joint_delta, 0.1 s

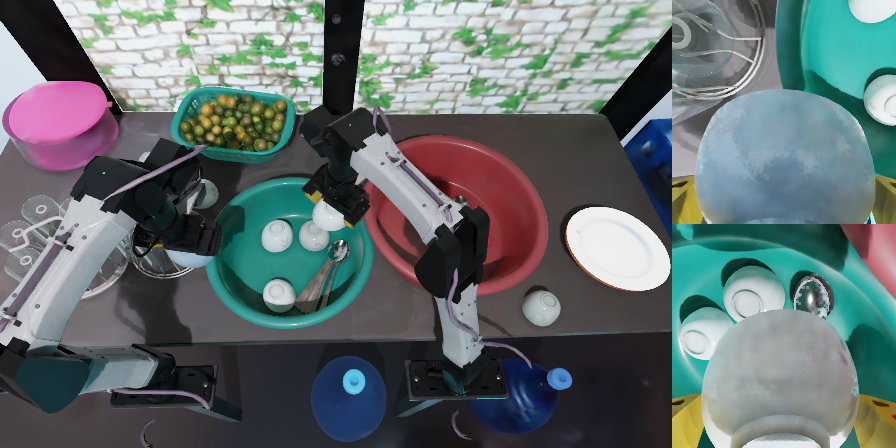R joints 38 118 124 -90 -4 76, 313 -49 195, 4 12 -99, -61 -78 -12, 74. L joints -24 77 86 -90 -4 -15, 217 228 235, 17 1 -99, -14 -99 -3, 83. Camera -130 -28 891, 50 -3 -86, -3 -100 2

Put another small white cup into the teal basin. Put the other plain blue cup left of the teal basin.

R586583543503480362474 L567436481500542229476
